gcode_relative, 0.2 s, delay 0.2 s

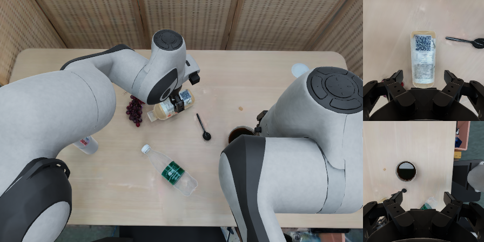R 339 -251 313, 1 -2 -100, -100 0 -1, 85. L 575 -20 94, 1 2 -100, -86 -52 -2, 85. Camera 194 -69 894, 35 1 -94, 3 -100 0

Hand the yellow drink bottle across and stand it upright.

T2 G91 G1 X0.0 Y0.0 Z0.0 A0.0 B0.0 C0.0 S84.6
